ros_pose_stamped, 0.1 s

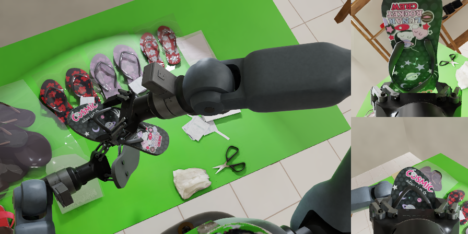R 420 95 429, 31 74 -60, 85 -50 -18, 84. L 395 54 175, 6 -97 -23, -77 10 -63, 86. Camera 120 50 1199, 29 -14 -95, -44 -90 0
right_pose: {position: {x: 0.4198, y: 0.0954, z: 0.4288}, orientation: {x: -0.795, y: -0.409, z: -0.344, w: 0.287}}
right_gripper: {position: 0.0837}
left_pose: {position: {x: 0.3954, y: 0.0542, z: 0.1748}, orientation: {x: 0.352, y: -0.699, z: 0.572, w: 0.246}}
left_gripper: {position: 0.0858}

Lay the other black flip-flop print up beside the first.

right_pose: {position: {x: 0.4327, y: 0.0746, z: 0.3645}, orientation: {x: -0.842, y: -0.345, z: -0.336, w: 0.242}}
right_gripper: {position: 0.0429}
left_pose: {position: {x: 0.3770, y: 0.0848, z: 0.1557}, orientation: {x: 0.313, y: -0.779, z: 0.514, w: 0.178}}
left_gripper: {position: 0.0447}
